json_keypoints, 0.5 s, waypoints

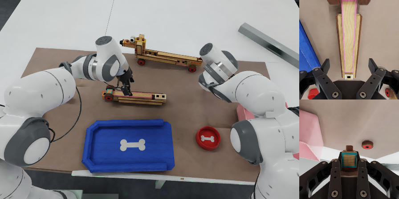R 667 -463 119, 6 -69 -72, 95 25 -16, 32. L 570 114 119, 0 -27 -96, 100 0 0, 87. Camera 0 -1 975, 51 1 -86, 6 -100 2
{"right": {"points": [659.7, -380.0, 205.9, 642.3, -469.2, 123.4, 691.7, -456.0, 115.0]}, "left": {"points": [570.3, 145.9, 234.8, 623.5, 114.1, 119.0, 516.5, 113.8, 119.3]}}

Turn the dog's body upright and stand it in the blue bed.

{"right": {"points": [716.7, -427.0, 182.2, 723.5, -525.5, 113.2, 742.4, -519.1, 109.0]}, "left": {"points": [570.3, 146.1, 234.8, 623.8, 114.3, 119.0, 516.2, 114.1, 119.3]}}
